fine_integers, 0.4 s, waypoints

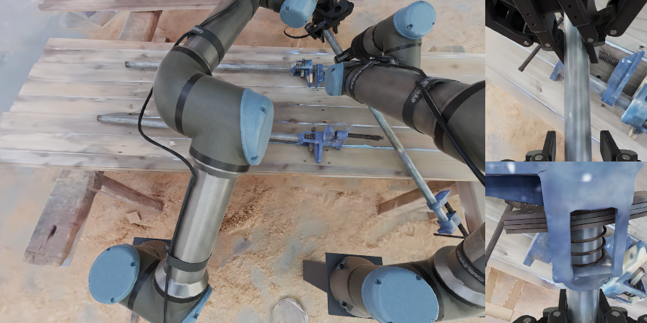R 714 -268 125, 47 19 -86, -51 86 -9, 26. L 783 -217 164, 16 -37 -91, -42 81 -41, 44. Camera 67 -1 758, 36 7 -93, 8 -100 -4
71425,-26769,12508,-7166,25061,742,2628,78334,-21652,16423,-6987,29191,-6289,4360

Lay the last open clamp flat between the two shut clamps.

71599,-26647,13006,-7173,24950,740,19,78762,-22618,14286,-6997,29168,-6301,4289
